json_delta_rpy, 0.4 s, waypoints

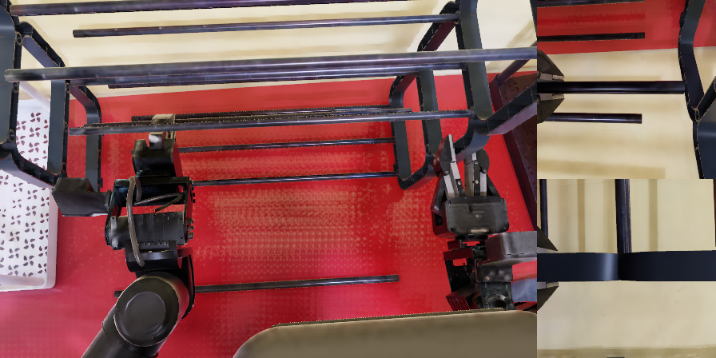R 342 -218 259, 100 0 1, 0 -100 -4, 23. L 420 194 186, 84 1 -55, 55 -1 84, 11. Camera 164 50 902, 22 -1 -97, -5 -100 0

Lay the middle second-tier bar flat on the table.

{"right": {"position": {"x": 0.1, "y": -0.1, "z": 0.0}, "grip": 0.00}, "left": {"position": {"x": -137.1, "y": 2.4, "z": -68.1}, "rotation": {"roll": -0.2, "pitch": 20.8, "yaw": 0.1}, "grip": 0.00}}
